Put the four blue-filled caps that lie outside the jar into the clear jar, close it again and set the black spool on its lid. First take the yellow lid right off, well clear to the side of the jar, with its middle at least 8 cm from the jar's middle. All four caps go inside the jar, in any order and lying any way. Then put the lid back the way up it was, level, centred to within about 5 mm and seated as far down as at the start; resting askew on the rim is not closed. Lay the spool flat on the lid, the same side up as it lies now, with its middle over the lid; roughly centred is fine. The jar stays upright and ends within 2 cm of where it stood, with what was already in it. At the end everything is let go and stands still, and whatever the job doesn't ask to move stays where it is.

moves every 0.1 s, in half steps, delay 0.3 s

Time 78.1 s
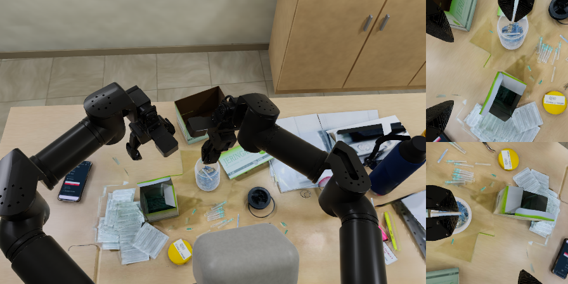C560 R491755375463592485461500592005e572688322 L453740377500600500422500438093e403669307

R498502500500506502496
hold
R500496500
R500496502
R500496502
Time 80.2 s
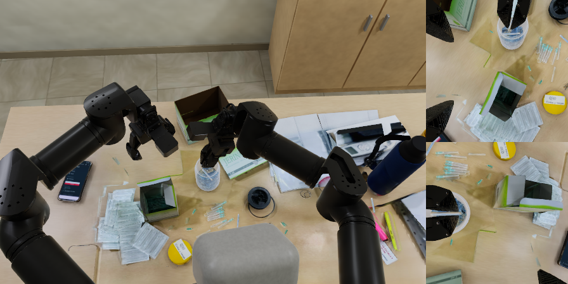C560 R489763375460591487468500595005e571693321 L453740377500600500422500438093e403669307

R498516496
R498516496
R498516498
R498512498
R500508496500500500514
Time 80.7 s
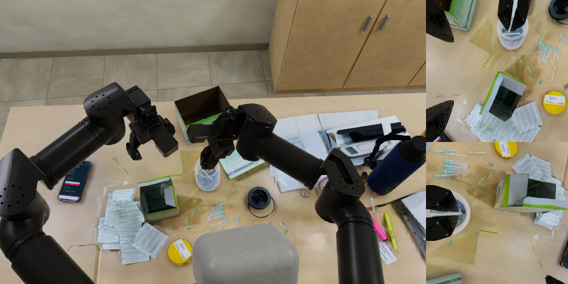C560 R489766375460591487468500595005e571694320 L453740377500600500422500438093e403669307

R498506496500500500507
R500506498
R500504498
R500504498
R498502498
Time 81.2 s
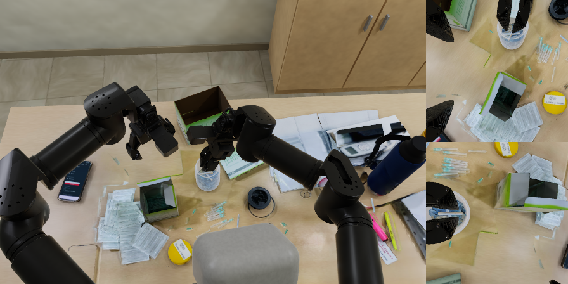C560 R489768375460591487468499595012e571695320 L453740377500600500422500438093e403669307

hold
hold
hold
hold
R508484502
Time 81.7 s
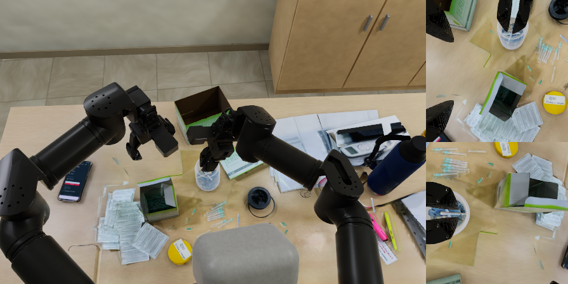C560 R489768375460591487468500595011e571695320 L453740377500600500422500438093e403669307

R514468505
R522448509 L516508489500502500460
R526438509 L531516481500502500460
R542450504500498500532 L545526468498504500460
R554468499500498500532 L552532461498506500473
R558480497502498500524 L554534459498506500488
R560486493502496500508 L554534459498508500495
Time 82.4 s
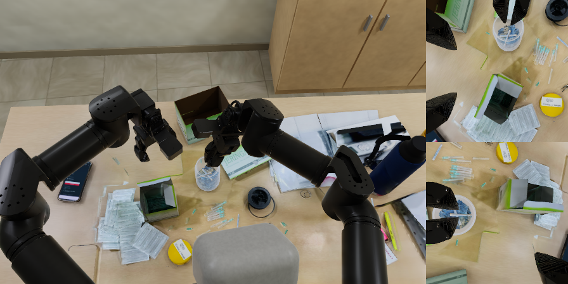C560 R494759376461591486468500595015e576691320 L457742375500600501422501438063e403669308

R566490491 L554534459500508500500
R572494491500496498500 L554536459500508500500
R546496494 L535524470498508502500
R546500494502496498500 L537526470498508502500
R560500489502494496500e541510480 L547530468500508500500
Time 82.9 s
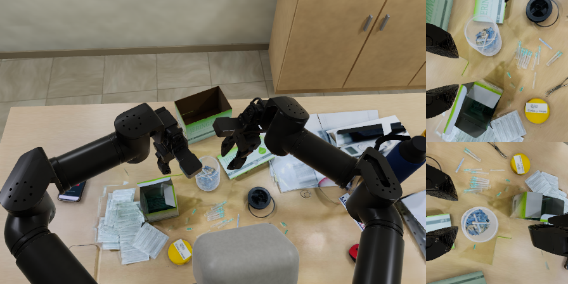C560 R510756374462591486466500594043e589690318 L471750366501600501419501442044e406671310

R576504490502494496500e547510476 L556538457498512500500
R542502492 L535526472498508500500
R548502494500496498500 L533524472498510500500e514524509
R560504489502492496500 L541528470500512500500e519528511
R576508490502492494500 L554534459500516500500
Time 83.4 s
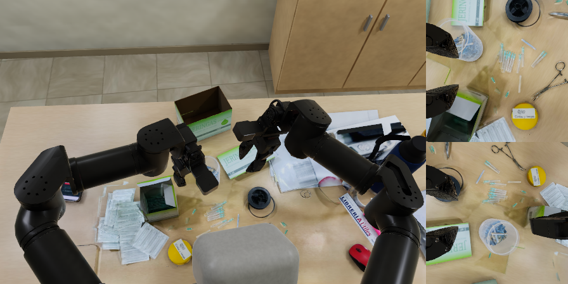C560 R524756372464592486461500592043e599690314 L482756358500600500414500448044e410673313

R546506492500494496500 L535520474500510500500
R546506492502494496500 L529522477498510500500
R562508489504490494500 L533526476500512500500
R578512488502490494500 L541532468498516500500
R546508492500494496500 L525522479498510500500
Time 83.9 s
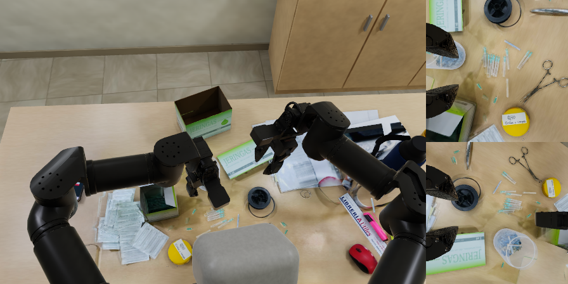C560 R537757370468594485456500590043e607690310 L491762352500600500410500457044e415677316

R548510494502494494500 L521520483500510500500
R560510489504486494500 L527524481500512500500
R576512488504486492500 L535530472498516502500
R548508494502494496500 L521520483498510502500
R548508494504492496500 L517518485500510500500e512520503
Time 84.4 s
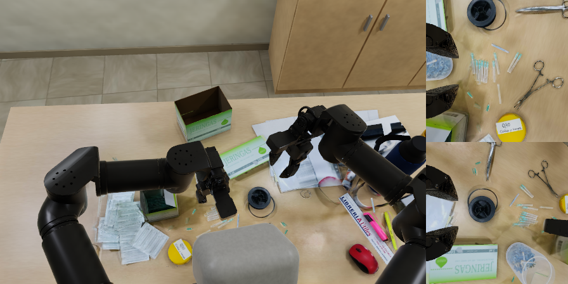C560 R551760368474595485447499585043e613689305 L499767347501600500406501467044e420680318

R562512491506486494500 L521522483500514500500e514524503
R576516488506486492500 L529524475498516500500
R548510492502492494500 L519514487500508500500
R548508494502492494500 L516514489500508500500
R560512491506484494500 L517520487500514500500
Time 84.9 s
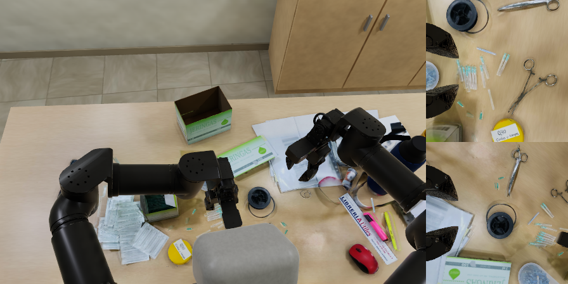C560 R567763366481597486438499578043e618688301 L505773342500600500402500478044e425684320

R578516490506484492500 L521524483498516500500
R548510492504492496500 L512516489498508500500
R546510494504492496500 L512516491500508500500
R558514491506486494500 L516518489500512500500
R576518488508486494500 L517522483500516500500
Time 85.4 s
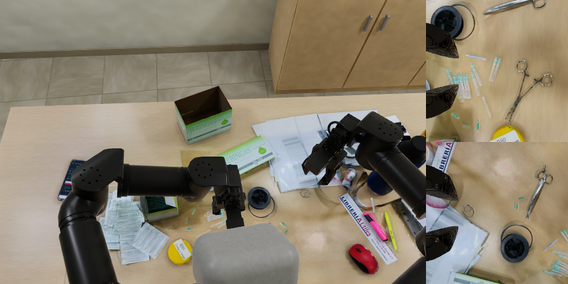C560 R581766364488599488429500570043e622688296 L510776339500600500401500489044e429686322

R546510492504492496500 L510514492500508500500
R548510494504492496500 L508516490498508502500
R558516491508482494500 L512520489500510502500
R568518491508486494500 L513522487500510500500
R564518489508484494500 L511522487498510500500
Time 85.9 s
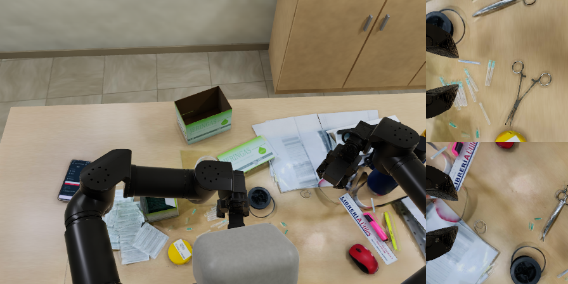C560 R593769362493599492421499562043e626687292 L514780337500600500400500498044e433687322

R568518491510480494500 L512524491500510500500
R552514492508486496500 L508518494500508500500
R550514492508486496500 L506520492498506500500
R556516491512478493500 L506524494500506500500e510524498
R566518491514478493500 L504524492e508526496
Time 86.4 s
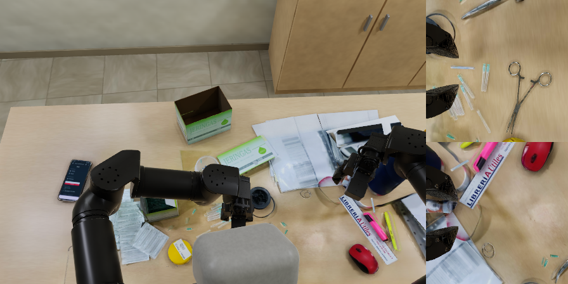C560 R609774360500600500412500548043e629686288 L517785335500600500400500507044e437689323

R558516491514476495500 L506520492498504500500
R550516492512478495500 L504508498
R544516494512480497500 L502504500
R540516494512480497500
R538514492510482498500
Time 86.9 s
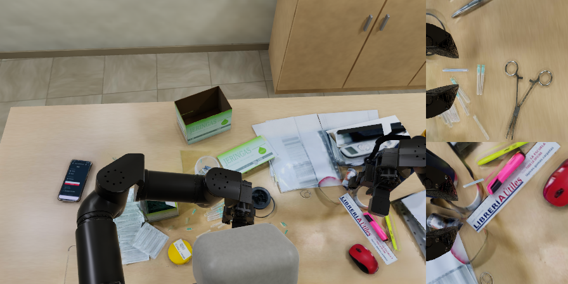C560 R623779358503599511404500529043e633685282 L518789334500600500401500511044e439692323

R532516493508484500500
R530516495508486500500
R526516495508490498500
R522514493504492498500
R514510493502494500500
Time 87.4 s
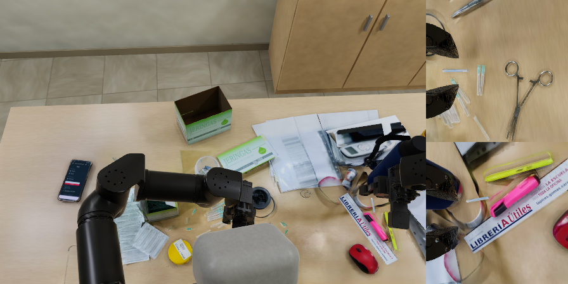C560 R633783357502598521401500512043e636684276 L518789334500600500401500512044e439693323

R510510498 Le498512496
R510510498502498500500 Le496512496
R508510498502496500500
R508508498 L500498504
R506510500 L498498504
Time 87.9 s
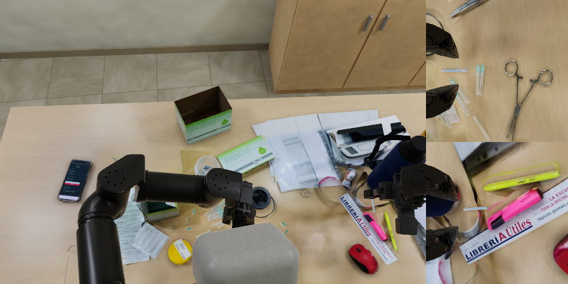C560 R637786356501597525400500506043e637684273 L518790333500600500401500512044e439694322

R506510500502498500500 L500498502
R504510500
R502506498
hold
hold
